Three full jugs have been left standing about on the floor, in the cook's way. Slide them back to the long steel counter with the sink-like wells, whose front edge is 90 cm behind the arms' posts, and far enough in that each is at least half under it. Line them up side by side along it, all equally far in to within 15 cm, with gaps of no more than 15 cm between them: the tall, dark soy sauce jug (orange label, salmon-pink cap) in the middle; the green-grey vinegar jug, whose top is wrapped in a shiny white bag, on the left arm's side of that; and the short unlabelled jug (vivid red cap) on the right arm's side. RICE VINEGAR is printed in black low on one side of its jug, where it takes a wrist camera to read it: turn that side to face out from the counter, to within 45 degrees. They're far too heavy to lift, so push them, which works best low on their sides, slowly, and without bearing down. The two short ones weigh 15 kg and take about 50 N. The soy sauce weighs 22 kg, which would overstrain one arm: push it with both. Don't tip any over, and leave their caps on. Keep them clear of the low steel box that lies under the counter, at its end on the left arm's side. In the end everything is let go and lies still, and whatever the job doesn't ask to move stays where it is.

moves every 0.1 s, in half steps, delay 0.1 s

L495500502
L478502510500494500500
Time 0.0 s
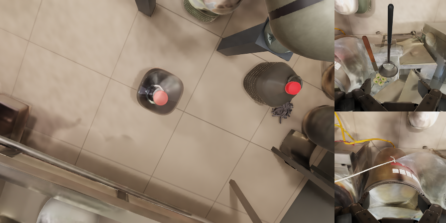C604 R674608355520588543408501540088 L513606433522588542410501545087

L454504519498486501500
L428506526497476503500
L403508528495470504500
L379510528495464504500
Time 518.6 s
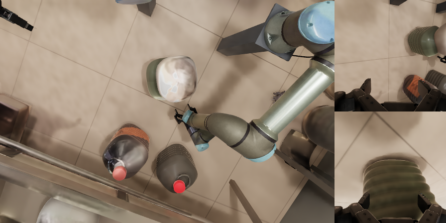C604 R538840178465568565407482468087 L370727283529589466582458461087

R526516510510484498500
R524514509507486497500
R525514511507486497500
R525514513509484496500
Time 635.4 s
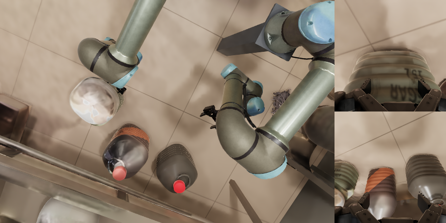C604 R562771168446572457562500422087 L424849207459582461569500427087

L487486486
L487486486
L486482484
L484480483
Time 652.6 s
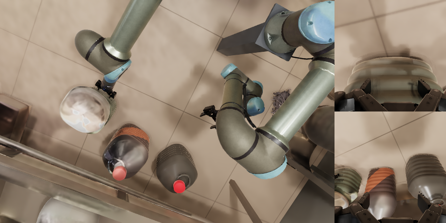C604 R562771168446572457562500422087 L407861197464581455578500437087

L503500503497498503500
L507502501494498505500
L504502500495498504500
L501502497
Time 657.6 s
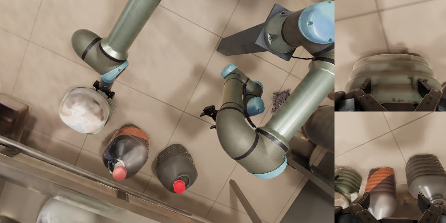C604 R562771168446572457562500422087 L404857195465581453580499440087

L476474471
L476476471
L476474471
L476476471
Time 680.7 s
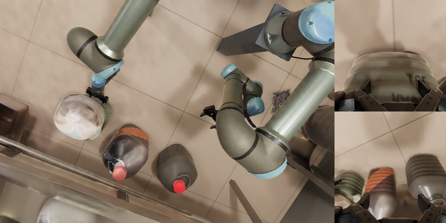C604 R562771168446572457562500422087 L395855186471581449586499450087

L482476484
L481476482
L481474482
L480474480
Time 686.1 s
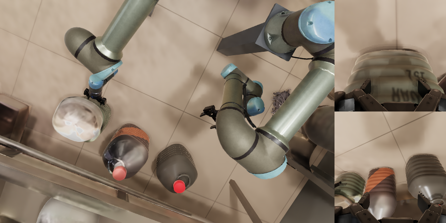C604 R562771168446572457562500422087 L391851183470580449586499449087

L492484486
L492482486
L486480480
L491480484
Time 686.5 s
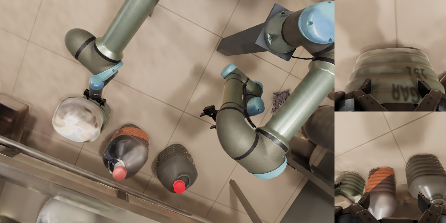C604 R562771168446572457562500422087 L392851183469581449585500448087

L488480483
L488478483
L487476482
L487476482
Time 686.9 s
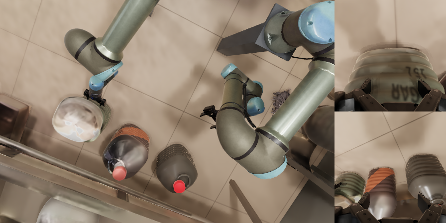C604 R562771168446572457562500422087 L392851183469581450585500448087

L486476480
L485476481
L483476477
L480472474
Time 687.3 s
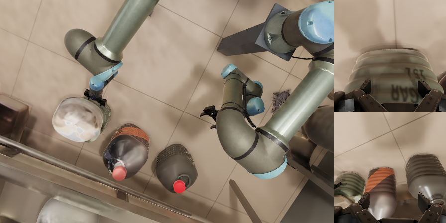C604 R562771168446572457562500422087 L392851183470581450585500448087

L479474472
L480472474
L479474472
L477472473
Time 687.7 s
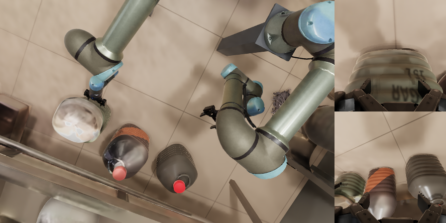C604 R562771168446572457562500422087 L392850183470581450585500448087

L480474474
L482476480
L479476477
L480478480
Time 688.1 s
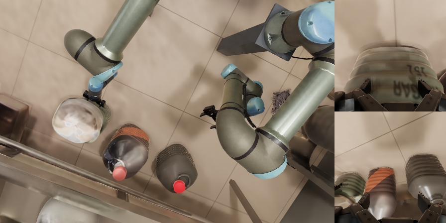C604 R562771168446572457562500422087 L391850181470581450585500448087

L479478477
L500500500500500500500
L500500500
L509512509
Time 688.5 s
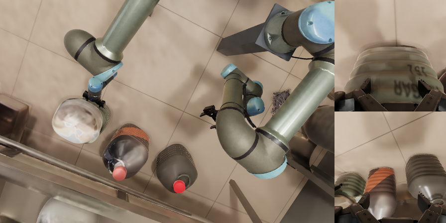C604 R562771168446572457562500422087 L391850181470581450585500448087

L503508503
L501506502
L497490493498502501500
L492480482497504503500
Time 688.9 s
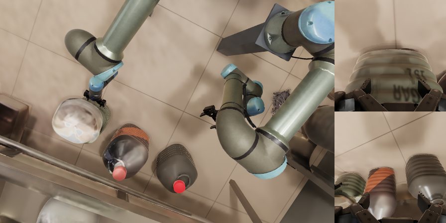C604 R562771168446572457562500422087 L392851182470581450585500448087

L492480482497504503500
L492484486
L493488490
L493486490
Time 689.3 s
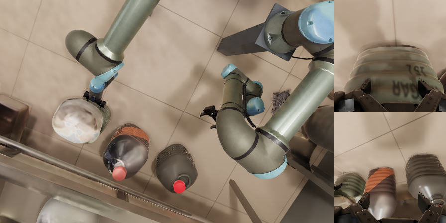C604 R562771168446572457562500422087 L391849180468580450584500446087

L492484488
L492482486
L492482486
L491480484
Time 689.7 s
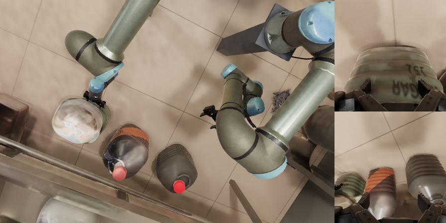C604 R562771168446572457562500422087 L391849180468581450584500446087

L490478483
L488478483
L487478482
L486478480
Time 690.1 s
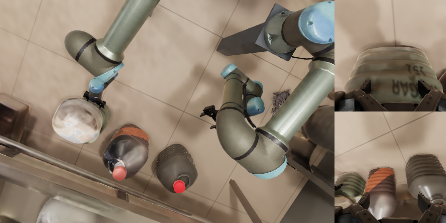C604 R562771168446572457562500422087 L391849180468581451584500446087

L486478480
L486476480
L485476481
L484476479
L484474479
L483474477
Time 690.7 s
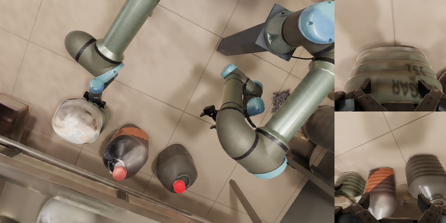C604 R562771168446572457562500422087 L391849180469581451585500447087

L482474480
L480472476
L474468472495500502500
L474470472
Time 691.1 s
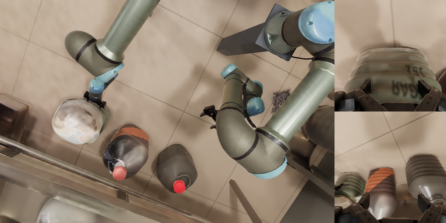C604 R562771168446572457562500422087 L392849180469581451584500447087

L475470474495500502500
L477472473
L479472477495500504500
L478474475495500504500
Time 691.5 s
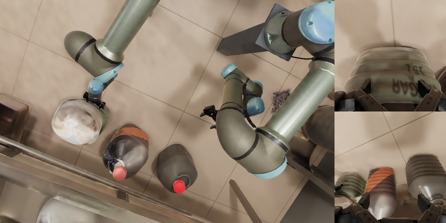C604 R562771168446572457562500422087 L391848179469581451585500447087

L479474477495500504500
L478474475
L500500500500500500500
L500500500
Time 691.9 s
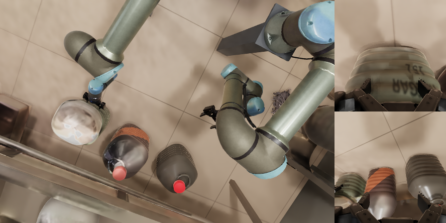C604 R562771168446572457562500422087 L390847178469581450585500447087

L506504508
hold
hold
L502508504498500501500
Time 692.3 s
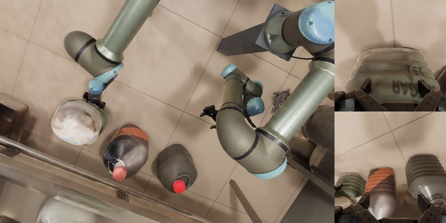C604 R562771168446572457562500422087 L391848179469581451585500447087

L503520507497498503500
L507532510
L507536510497498503500
L504524505
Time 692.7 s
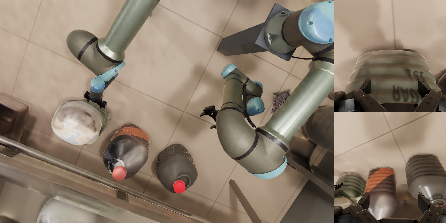C604 R562771168446572457562500422087 L392851180468580449585500447087

L502526504
L501528502
L502538504
L501534502
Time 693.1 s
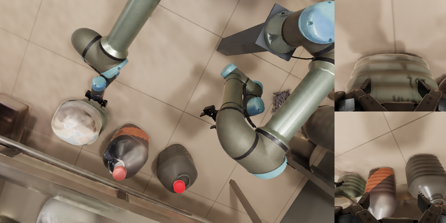C604 R562771168446572457562500422087 L392856180468579449585500447087

L497522493
L491510484
L486492480
L486482480
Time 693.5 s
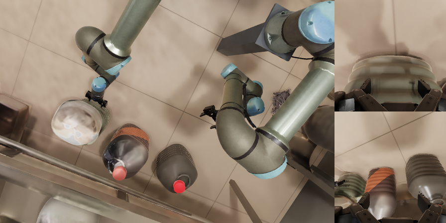C604 R562771168446572457562500422087 L391860179468579449585500447087

L491482484
L492486486
L492484486
L489480485
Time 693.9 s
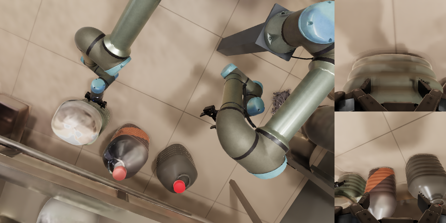C604 R562771168446572457562500422087 L391860178469581450585500447087

L484474479
L484476479
L500500500500500500500
L500500500
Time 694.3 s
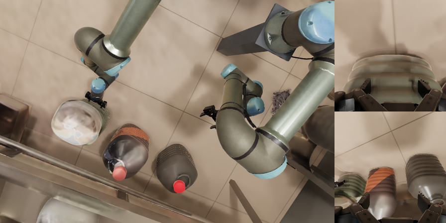C604 R562771168446572457562500422087 L390859178469581450585500447087

L505502506
hold
hold
L491488491498498501500
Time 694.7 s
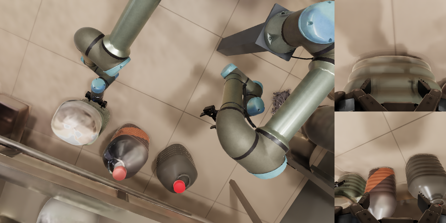C604 R562771168446572457562500422087 L391859179469581450585500447087

L484478483496494502500
L484478483
L489484490
L488482488
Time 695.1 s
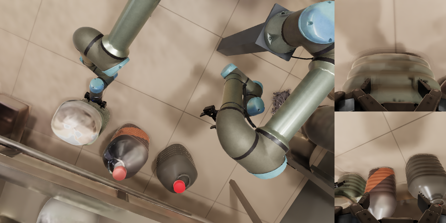C604 R562771168446572457562500422087 L390858178470581449586500449087

L487480486
L487478486
L486478484
L484476483
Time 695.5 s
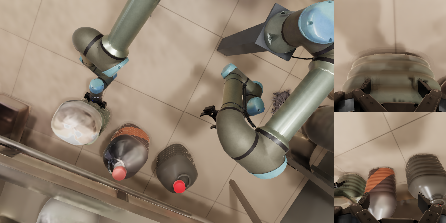C604 R562771168446572457562500422087 L390858178471581449586500449087

L484476483
L484474483
L483472481
L479470477495500504500
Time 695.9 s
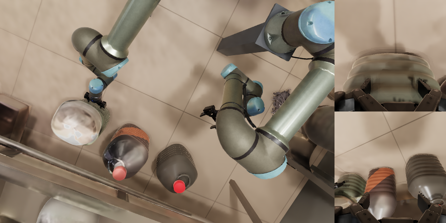C604 R562771168446572457562500422087 L390857178471581449586499449087

L481472478
L500500500500500500500
L500500500
L504504505
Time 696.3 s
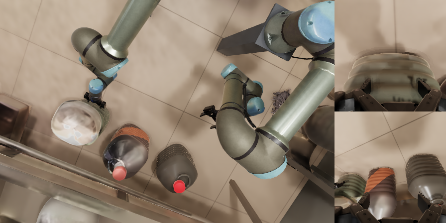C604 R562771168446572457562500422087 L390857178471581450586499449087

hold
hold
L492492493495498504500
L485486482494498505500
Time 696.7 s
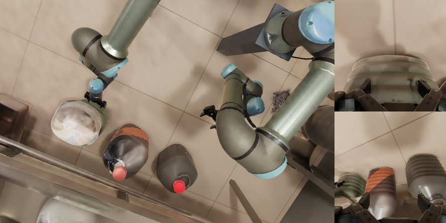C604 R562771168446572457562500422087 L390857178471582450586499449087

L487488486495498504500
L492490488
L500500500500500500500
L500500500
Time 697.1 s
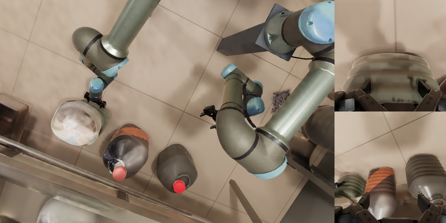C604 R562771168446572457562500422087 L390857178470580449587500450087

L503508501
L499508498
L503508501
L498500496498498501500
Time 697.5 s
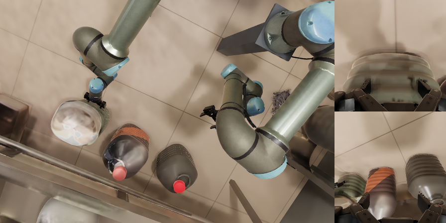C604 R562771168446572457562500422087 L390858177470580448587500450087

L490492487
L490492487
L491488489
L480478480
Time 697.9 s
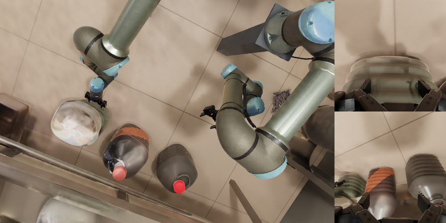C604 R562771168446572457562500422087 L390858178471580448587499451087

L484482483
L484480485
L483480481
L500500500500500500500
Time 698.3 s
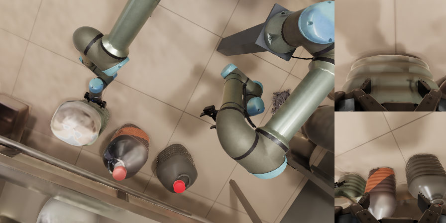C604 R562771168446572457562500422087 L390858177471581448587499450087

L500500500
L505502506
L503502503
hold
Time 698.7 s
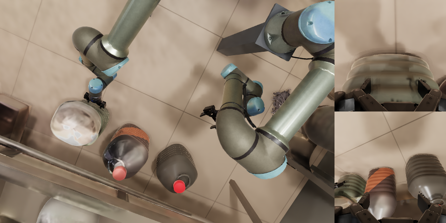C604 R562771168446572457562500422087 L390858178471581449587499450087

L492492493499498503500
L484486485497496503500
L485486487
L489488490
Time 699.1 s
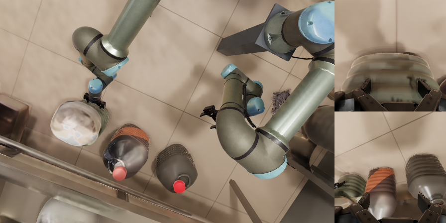C604 R562771168446572457562500422087 L390858178471581449587500451087

L477478478
L481482482
L500500500500500500500
L500500500
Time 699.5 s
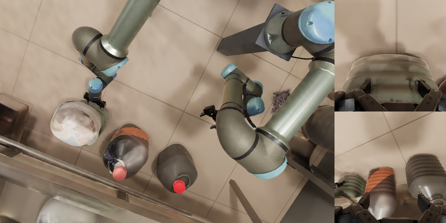C604 R562771168446572457562500422087 L389857177472581448588500452087

L505502506
hold
L503502503
L492492493
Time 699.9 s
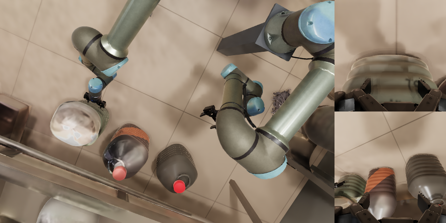C604 R562771168446572457562500422087 L390858178472581448588500452087

L484486485498498501500
L484486485
L490490492
L489486490
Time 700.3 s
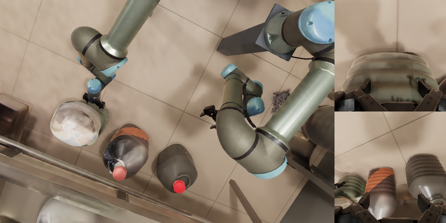C604 R562771168446572457562500422087 L389857177472581448588499452087

L484484485
L500500500500500500500
L500500500
L505502506
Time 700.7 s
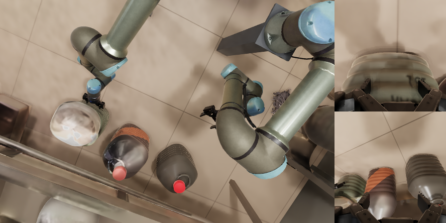C604 R562771168446572457562500422087 L389857177473581448588499452087

hold
L503502503
L493492494498498501500
L485486487
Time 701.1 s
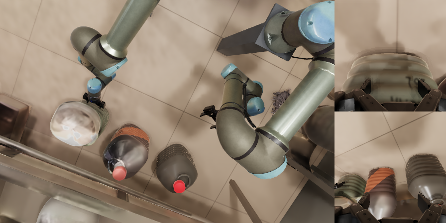C604 R562771168446572457562500422087 L389857177472581448588499453087

L483484488
L487488491
L487482491
L486482489
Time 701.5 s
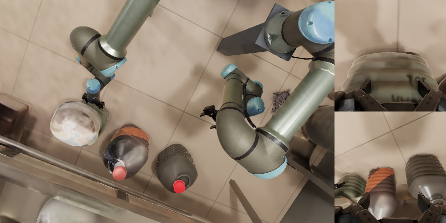C604 R562771168446572457562500422087 L388856176473581448588499453087

L486480489
L485480487
L482478484
L478474481
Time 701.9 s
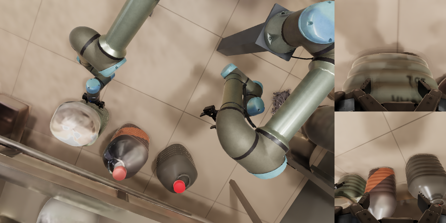C604 R562771168446572457562500422087 L388856177473581448588499453087

L479476483
L483476486
L482474484
L484474483
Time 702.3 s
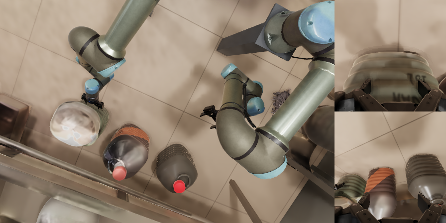C604 R562771168446572457562500422087 L387855177474581448588499453087

L480470480496500506500
L481474482
L500500500500500500500
L500500500
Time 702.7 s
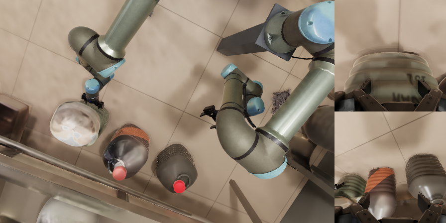C604 R562771168446572457562500422087 L387855177473581448588500453087

L507512501
L504510500
L503508501
L504504505
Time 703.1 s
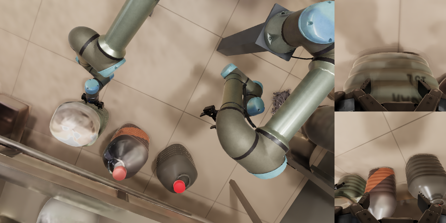C604 R562771168446572457562500422087 L387856177474582448588499453087

L503504503
L503504503
hold
L503502503
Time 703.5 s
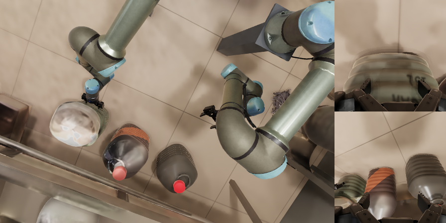C604 R562771168446572457562500422087 L387856177474582449588499453087

L503502503
hold
hold
hold
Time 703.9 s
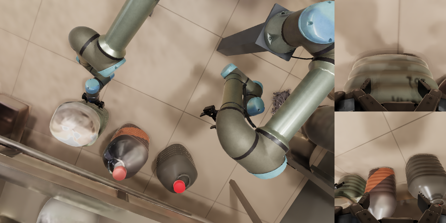C604 R562771168446572457562500422087 L388856177474582449588499453087

hold
L495496494495498504500
L490494487494496507500
L489492490496498506500
L488490492
L484480490
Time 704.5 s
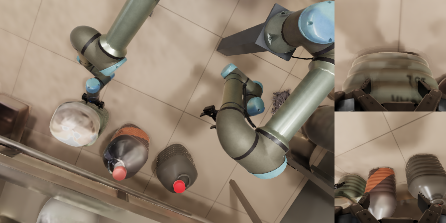C604 R562771168446572457562500422087 L387856176473580447589500454087

L481480487
L500500500500500500500
L500500500
L504508500
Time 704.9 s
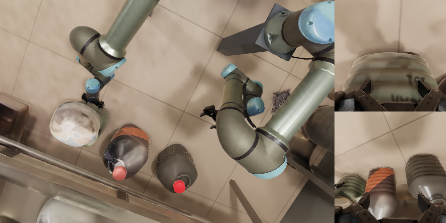C604 R562771168446572457562500422087 L387856177473580447589500454087

L502508499
L507512506
L498500501
L493494494500498500500
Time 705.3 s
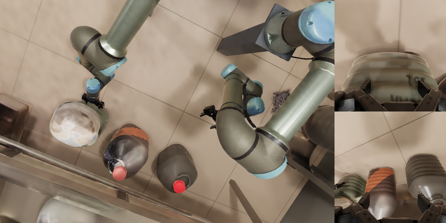C604 R562771168446572457562500422087 L387856176473580447589500454087

L488488492
L484484490
L485482491
L482480489
